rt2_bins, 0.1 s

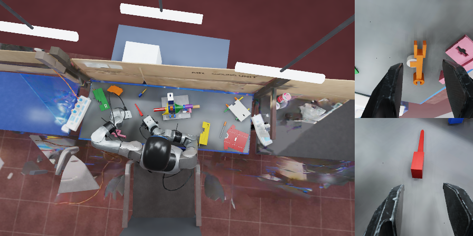R 207 154 38, 56 66 -51, 73 -68 -8, 36. L 158 332 58, -16 25 -95, -88 -48 2, 36. Camera 55 -72 1270, 15 2 -99, 15 -99 0

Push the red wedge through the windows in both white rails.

0 128 128 128 128 128 128 141 128 128 128 128 128 128 145
